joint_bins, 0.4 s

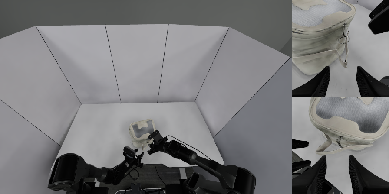R joints 48 69 -38 -9 27 18, 214 -94 166, 46 41 -79, 60 -80 -6, 33. L joints -80 96 -27 -54 -46 14, 183 -12 109, 67 -57 -48, -57 -81 16, 42. Camera -89 -34 904, 70 -3 -71, -3 -100 1

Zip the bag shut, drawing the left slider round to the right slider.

102 132 135 204 112 7 89 135 149 109 129 127 125 109
